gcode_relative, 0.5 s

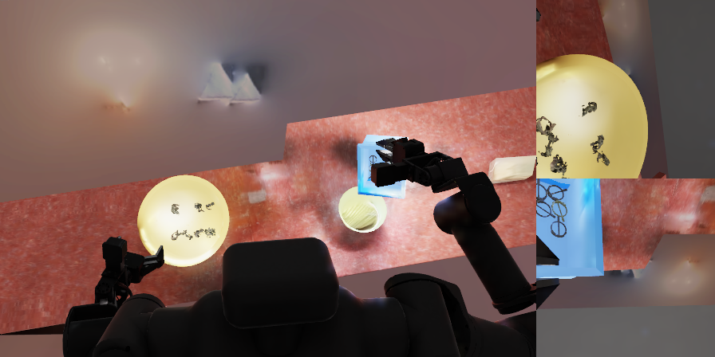R 435 -296 237, 61 34 -72, 75 4 66, 13. L 248 333 116, 77 -21 -60, -25 -97 1, 107. Camera 8 9 1280, 32 -1 -95, -4 -100 -1

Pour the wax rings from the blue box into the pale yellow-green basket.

T1 G91 G1 X1.2 Y-9.9 Z-1.1 A-1.9 B-2.5 C-0.5 S0.0
